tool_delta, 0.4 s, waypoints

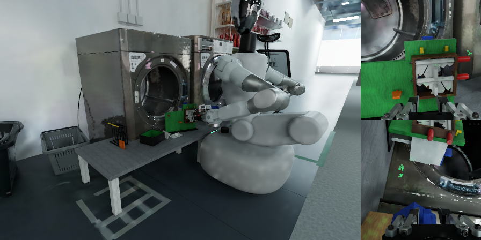R 324 392 1550, -91 -7 41, -2 -98 -20, 34. L 105 382 1310, -32 29 90, 94 2 33, 31. Camera 758, 0 29 96, 100 -1 0

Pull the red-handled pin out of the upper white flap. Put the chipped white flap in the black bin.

R529515513500507505493 L511530549514523493498
